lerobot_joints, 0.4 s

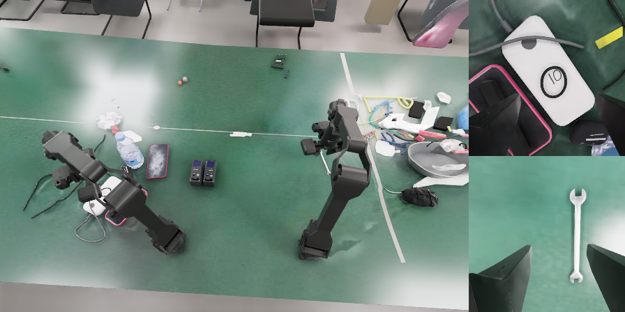R joints -11 112 86 -63 1 -22, 359 -305 59, 1 -3 -100, 19 -98 3, 44. L joints 57 99 81 -67 -7 -59, 164 519 112, -6 13 -99, 90 44 0, 63. Camera -157 24 921, 49 2 -87, 5 -100 1
{"right_j1.pos": -10.6, "right_j2.pos": 112.2, "right_j3.pos": 85.5, "right_j4.pos": -62.8, "right_j5.pos": 1.4, "right_j6.pos": -22.0, "right_grip.pos": 51, "left_j1.pos": 56.9, "left_j2.pos": 99.2, "left_j3.pos": 80.8, "left_j4.pos": -67.3, "left_j5.pos": -7.2, "left_j6.pos": -59.0, "left_grip.pos": 73}

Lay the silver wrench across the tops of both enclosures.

{"right_j1.pos": -15.9, "right_j2.pos": 111.4, "right_j3.pos": 84.2, "right_j4.pos": -62.8, "right_j5.pos": 0.7, "right_j6.pos": -28.4, "right_grip.pos": 51, "left_j1.pos": 56.9, "left_j2.pos": 99.2, "left_j3.pos": 80.8, "left_j4.pos": -67.3, "left_j5.pos": -7.2, "left_j6.pos": -59.0, "left_grip.pos": 72}
